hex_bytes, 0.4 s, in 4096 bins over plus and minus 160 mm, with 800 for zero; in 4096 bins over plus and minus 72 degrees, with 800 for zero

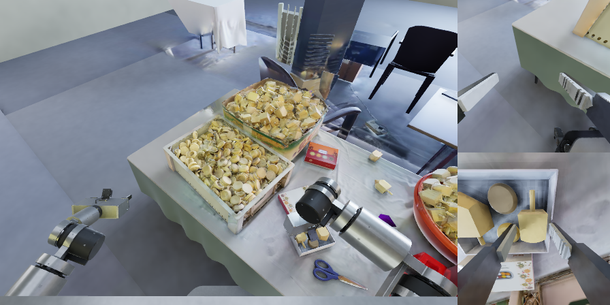R 250 767 298, 1 100 -1, -96 1 -28, 42. L -428 737 428, -1 67 74, 100 2 0, 78. Base. Camera 812, 0 75 67, 100 1 0

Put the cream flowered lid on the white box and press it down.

7C97D26D38027E579D79883C98078D7AF8238C445D800800800
